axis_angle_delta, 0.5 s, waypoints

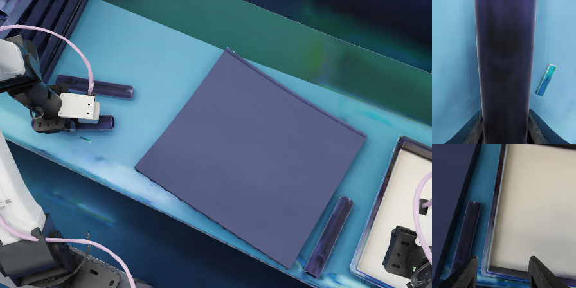R 290 -274 203, 51 8 -86, 14 -99 -1, 41. L 270 431 24, 8 -18 -98, -90 -44 1, 31. Camera 65 -25 959, 30 14 -94, 43 -90 0

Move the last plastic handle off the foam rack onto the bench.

right position: 0.0 0.0 0.0; rotation: 0.65 -0.12 -0.75 0.2; gripper: 4.1
left position: 0.1 -0.1 0.0; rotation: -0.51 0.15 0.85 0.5; gripper: 4.6
